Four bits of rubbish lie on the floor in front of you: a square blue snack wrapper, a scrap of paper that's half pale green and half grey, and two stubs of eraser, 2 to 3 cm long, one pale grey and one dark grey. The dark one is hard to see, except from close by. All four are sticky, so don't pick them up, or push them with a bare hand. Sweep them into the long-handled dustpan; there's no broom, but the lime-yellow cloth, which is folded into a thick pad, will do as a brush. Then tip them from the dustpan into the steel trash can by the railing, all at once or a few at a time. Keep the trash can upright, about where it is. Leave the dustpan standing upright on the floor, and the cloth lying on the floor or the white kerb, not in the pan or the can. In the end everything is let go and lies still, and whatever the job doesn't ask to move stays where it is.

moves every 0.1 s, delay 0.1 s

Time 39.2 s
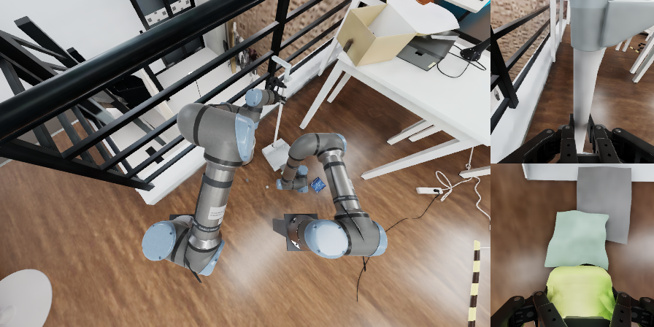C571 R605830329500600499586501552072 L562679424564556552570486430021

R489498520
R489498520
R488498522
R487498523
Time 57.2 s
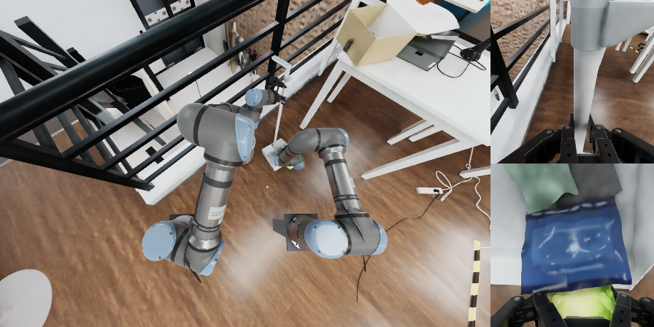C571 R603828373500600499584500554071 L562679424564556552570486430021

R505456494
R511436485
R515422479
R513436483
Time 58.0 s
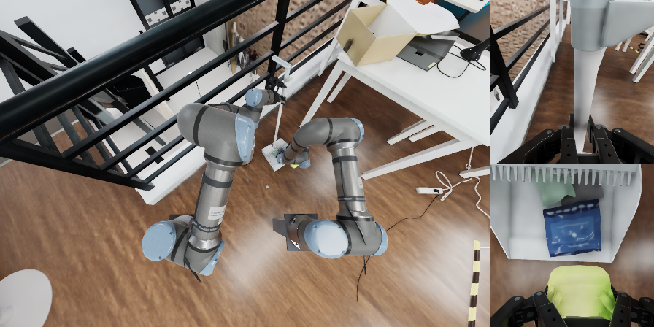C571 R606806368500600499584500554071 L562679424564556552570486430021

R501499502
R500503502
R499505502
R499505502
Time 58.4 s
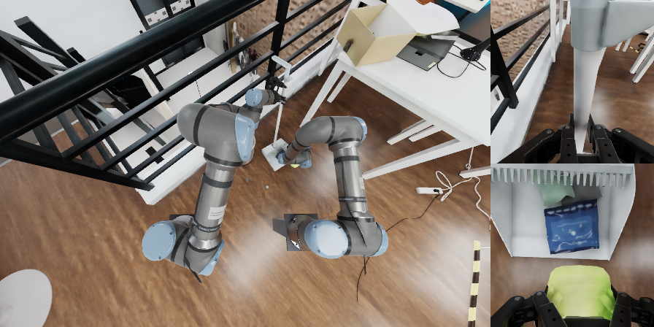C571 R606804368500600500584500554071 L562679424564556552570486430021

R499506501
R499505498
R499504498
R499502498
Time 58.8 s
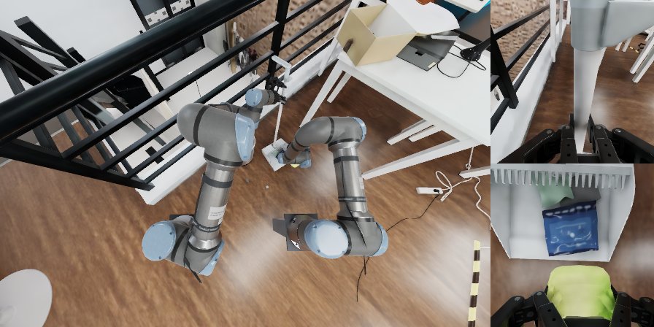C571 R606806369500600500584500554071 L562679424564556552570486430021

hold
hold
hold
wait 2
R500498501
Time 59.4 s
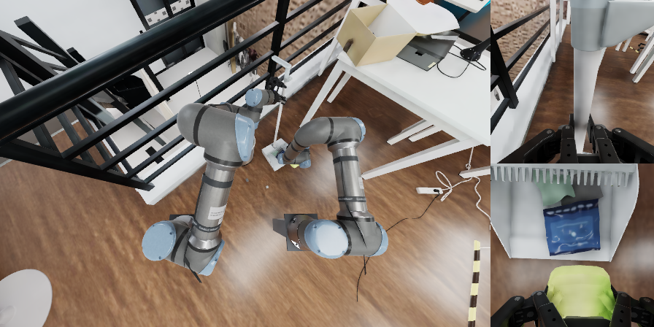C571 R606806368500600499584500554071 L562679424564556552570486430021

R500498502
R500498502
R500498502
R500499502
hold
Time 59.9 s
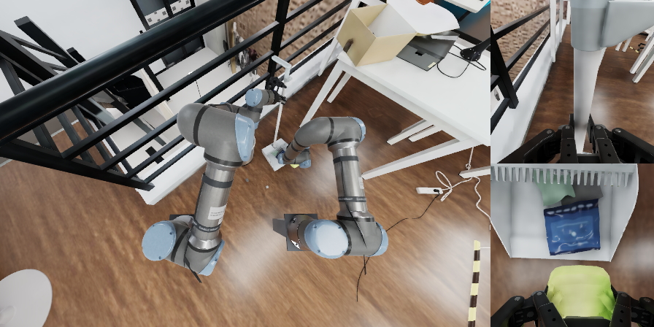C571 R606806368500600500584500554071 L562679424564556552570486430021

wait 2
R499501500500501500490
R496501499500502500490
R492502497500504500490
R486504495500506500490
R479506492500508500490
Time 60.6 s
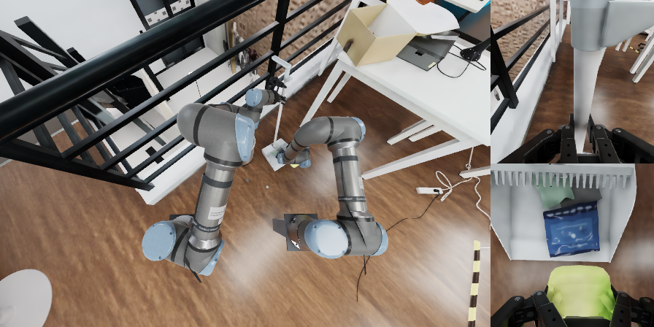C571 R605806369500600500585500553071 L562679424564556552570486430021

R473507488500510500490
R467509485500512500490
R461510482500514500490
R457511479499516500490
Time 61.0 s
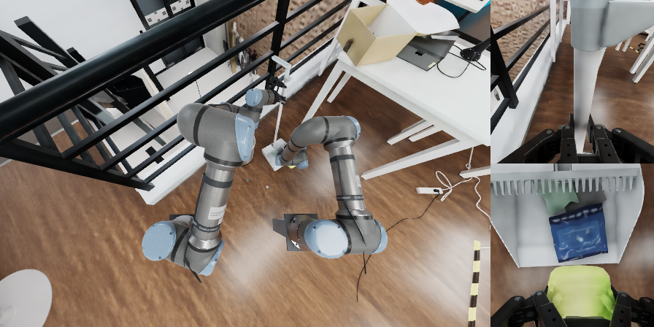C571 R599807367500600501589500546071 L562679424564556552570486430021

R453512476499518500490
R450512473499519500490
R447512470499521500490
R445511467499522500490
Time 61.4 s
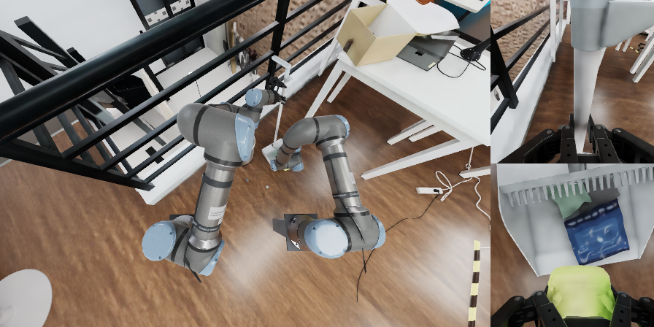C571 R588809363500600500595500533071 L562679424564556552570486430021

R445511464500524500490
R444510461500525500490
R445510458500526500490
R446509456499526500490
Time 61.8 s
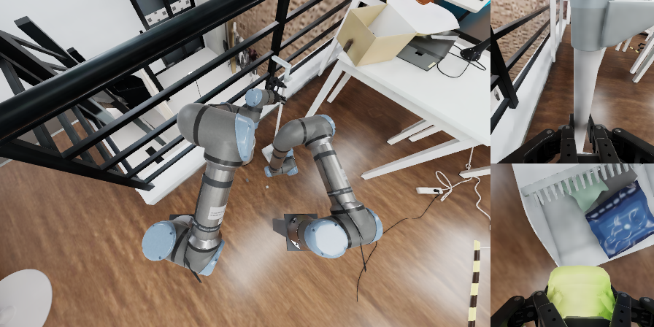C571 R574811356500600501599500514071 L562679424564556552570486430021

R448508453499527500490
R450507451499528500490
R453505450499528500490
R455504448499528500490
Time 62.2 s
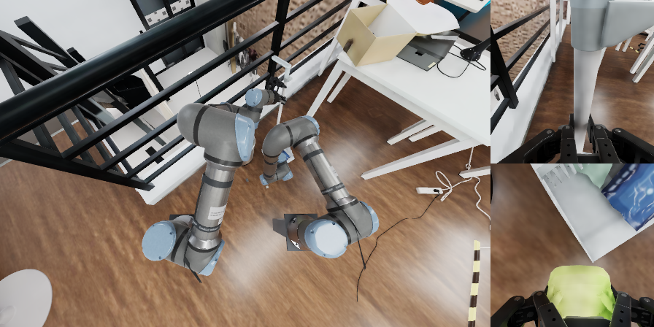C571 R560813344500600500599500488071 L562679424564556552570486430021

R458503448500528500490
R462502447500528500490
R465501447500528500490
R469499448499528500490
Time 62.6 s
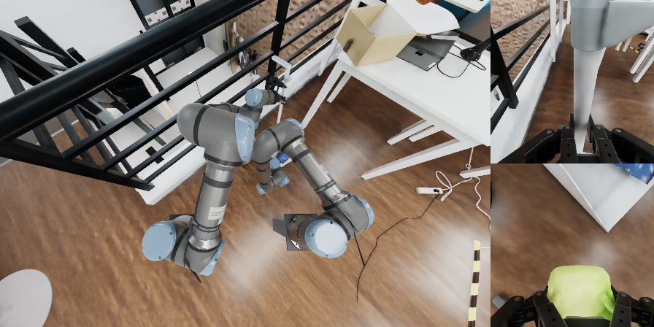C571 R549813333500600501594500466071 L562679424564556552570486430021

R472498449499527500490
R476497451499527500490
R478496452499526500490
R481496454499525499490
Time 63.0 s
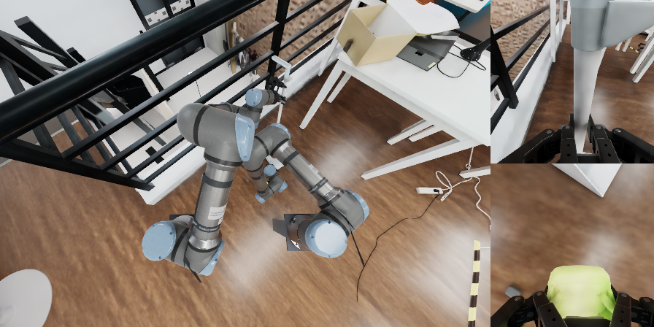C571 R542813323500600500585501447071 L562679424564556552570486430021

R484495457499523499490
R487495459499522499490
R490494463500520499490
R492494466500519500490
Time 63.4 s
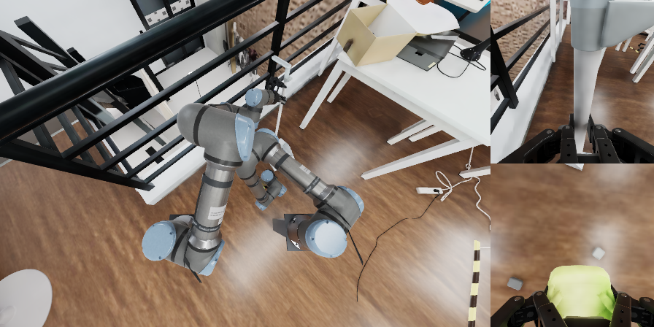C571 R537811312500600500571500430071 L562679424564556552570486430021

R494495469500517500490
R495495472500515500490
R497496476500513500490
R498496480499511499490
